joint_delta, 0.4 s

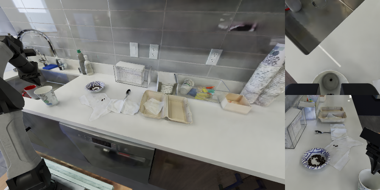R joints 46 123 140 -73 0 0, 331 347 156, 37 39 -84, 72 -69 0, 4. Camera 22 -369 482, 76 22 -61, 30 -95 3

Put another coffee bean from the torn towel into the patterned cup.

R499558504484499498496
